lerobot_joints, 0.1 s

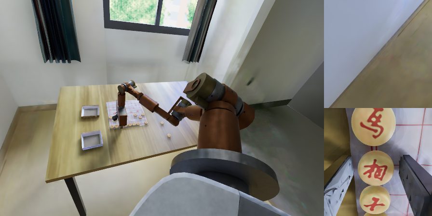R joints 128 -55 -82 -63 37 98 -54, 612 -627 17, 0 0 -100, 74 -67 0, 32. L joints 73 98 -94 -82 10 45 -17, 610 472 -73, 65 2 -76, 2 -100 -1, 84. Base. Head -62 45. Camera 140 -46 778, 27 -74 -61, -87 -46 17
{"right_j1.pos": 127.6, "right_j2.pos": -54.7, "right_j3.pos": -81.6, "right_j4.pos": -63.0, "right_j5.pos": 36.8, "right_j6.pos": 97.9, "right_j7.pos": -53.8, "right_grip.pos": 39, "left_j1.pos": 73.3, "left_j2.pos": 97.6, "left_j3.pos": -94.0, "left_j4.pos": -81.7, "left_j5.pos": 9.8, "left_j6.pos": 45.3, "left_j7.pos": -17.2, "left_grip.pos": 100, "forward.pos": 0.0, "left.pos": 0.0, "turn_left.pos": 0.0, "pan.pos": -61.7, "tilt.pos": 45.0}

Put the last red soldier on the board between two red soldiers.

{"right_j1.pos": 127.8, "right_j2.pos": -54.2, "right_j3.pos": -81.4, "right_j4.pos": -64.2, "right_j5.pos": 37.0, "right_j6.pos": 99.8, "right_j7.pos": -53.4, "right_grip.pos": 37, "left_j1.pos": 73.3, "left_j2.pos": 97.6, "left_j3.pos": -94.0, "left_j4.pos": -81.7, "left_j5.pos": 9.8, "left_j6.pos": 45.3, "left_j7.pos": -17.2, "left_grip.pos": 99, "forward.pos": 0.0, "left.pos": 0.0, "turn_left.pos": 0.0, "pan.pos": -61.7, "tilt.pos": 45.0}
